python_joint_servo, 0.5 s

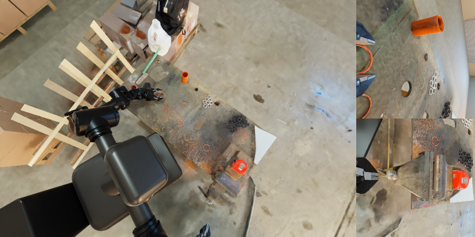R joints 110 -24 -66 -149 -51 16 21, 127 -414 235, 56 20 -80, 32 -95 0, 0. L joints 40 23 20 -104 16 6 -31, 312 385 45, 82 -29 -50, -34 -94 0, 47. Camera 205 -24 1034, 12 19 -98, 85 -52 0
right.servo_j([1.927, -0.416, -1.160, -2.607, -0.898, 0.280, 0.361])
right.gripper.move(0.000)
left.servo_j([0.699, 0.402, 0.342, -1.813, 0.278, 0.098, -0.541])
left.gripper.move(0.047)

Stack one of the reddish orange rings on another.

left.servo_j([0.905, 0.370, 0.205, -1.955, 0.237, 0.002, -0.350])
left.gripper.move(0.003)
